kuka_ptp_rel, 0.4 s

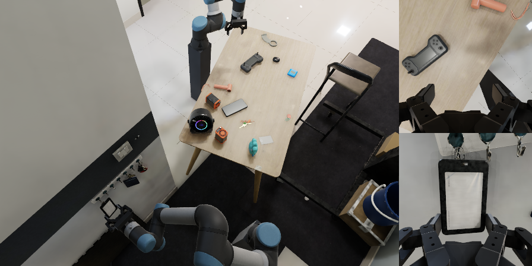R joints 32 -49 95 -203 -114 19, -746 -486 206, -61 71 -36, 78 60 -15, 63. L joints -205 -118 116 -90 -90 18, 186 496 305, 0 -3 -100, -99 12 0, 85. Camera -354 -812 1562, 10 44 -89, 97 -22 -1

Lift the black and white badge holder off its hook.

R: PTP_REL {A1 0.66, A2 -3.39, A3 7.26, A4 -6.50, A5 -1.05, A6 -0.94}
R: GRIP(23.3)
L: PTP_REL {A1 -1.66, A2 0.09, A3 0.33, A4 -2.82, A5 -0.49, A6 -1.76}
